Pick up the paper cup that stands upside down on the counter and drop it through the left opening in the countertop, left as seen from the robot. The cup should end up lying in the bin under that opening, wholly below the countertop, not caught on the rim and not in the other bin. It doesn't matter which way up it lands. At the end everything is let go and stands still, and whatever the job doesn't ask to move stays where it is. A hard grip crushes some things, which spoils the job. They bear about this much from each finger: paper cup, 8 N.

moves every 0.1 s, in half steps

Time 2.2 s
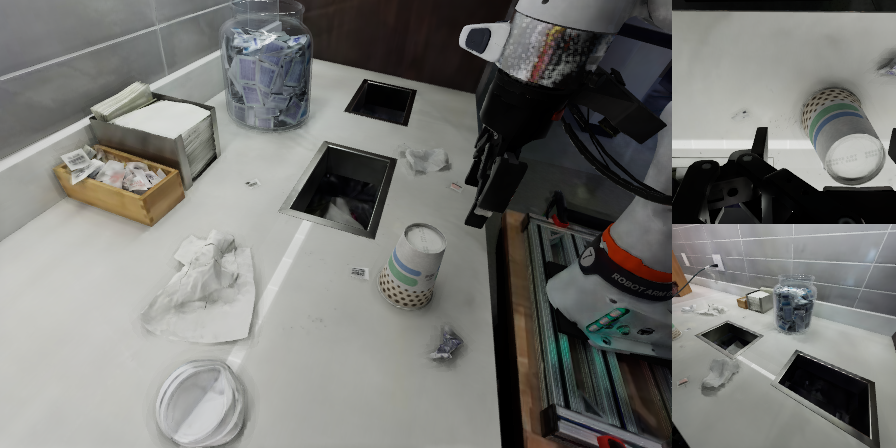C543 R553569335500600500472500404088e667466325

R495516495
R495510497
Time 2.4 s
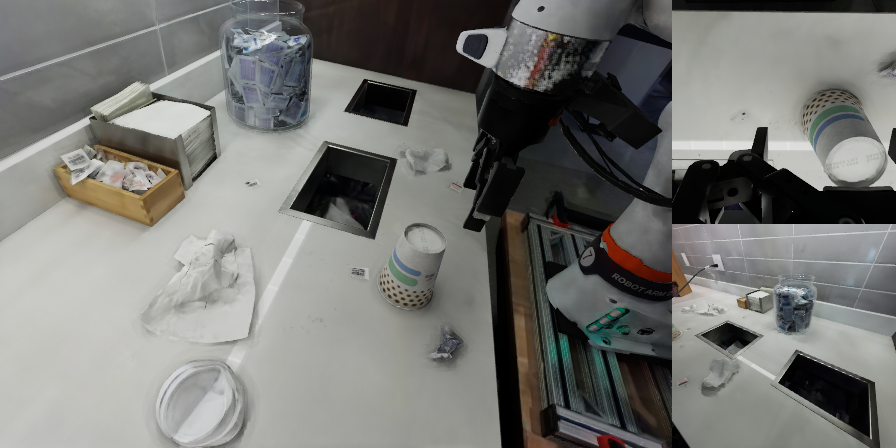C543 R553570334500600500472500404088e666465325

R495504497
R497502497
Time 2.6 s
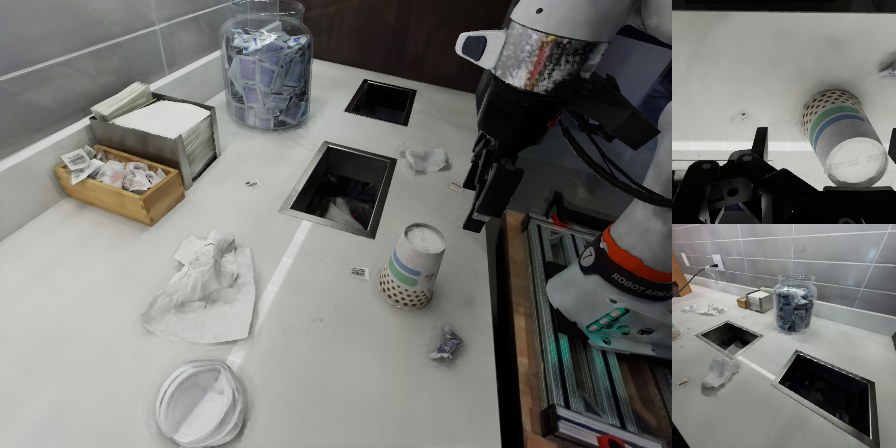C543 R553571334500600500472500404088e666465325

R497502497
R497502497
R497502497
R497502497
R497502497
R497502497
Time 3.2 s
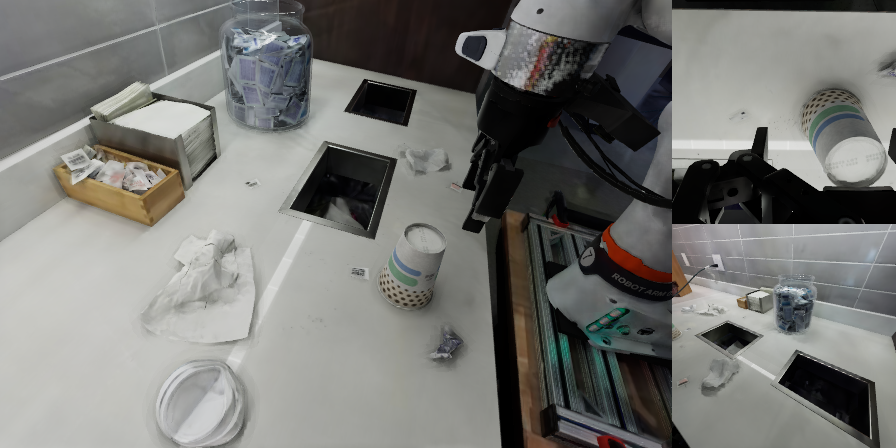C543 R553571334500600500472500404088e666465325

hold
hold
